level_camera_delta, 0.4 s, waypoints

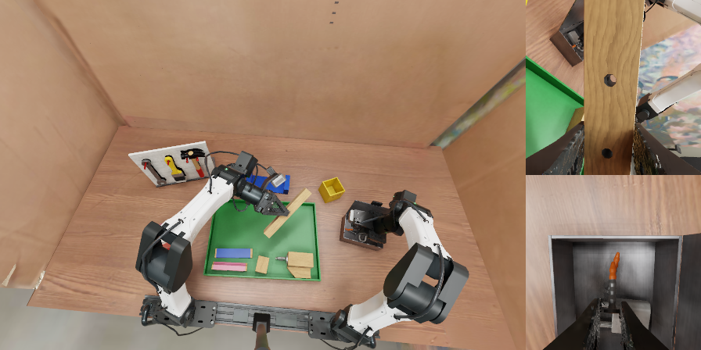R 377 830 222, -26 96 10, 27 -3 96, 13. L 71 662 238, 87 35 -33, 9 -79 -60, 39. Camera 881, 1 87 48, 100 -1 0

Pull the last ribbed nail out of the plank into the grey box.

R503506496497500498497 L500500500500500500461
